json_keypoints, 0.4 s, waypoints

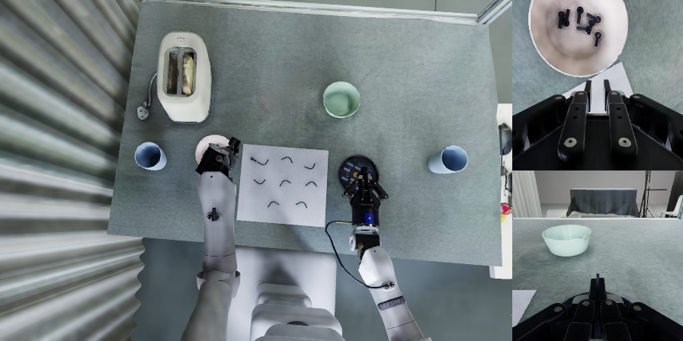R 467 -178 60, 99 -2 -17, -2 -100 0, 4. L 475 211 85, 24 -16 -96, 86 -42 29, 17. Camera 298 130 1049, 15 1 -99, 6 -100 0
{"right": {"points": [348.3, -176.3, 80.3, 466.7, -166.5, 60.0, 466.4, -190.2, 60.1]}, "left": {"points": [446.0, 230.4, 199.5, 490.7, 203.0, 90.0, 458.7, 218.5, 79.3]}}

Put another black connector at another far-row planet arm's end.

{"right": {"points": [348.2, -176.3, 80.4, 466.7, -168.3, 60.2, 466.4, -188.3, 60.3]}, "left": {"points": [465.4, 260.0, 201.0, 493.6, 243.4, 84.0, 459.2, 259.5, 79.7]}}
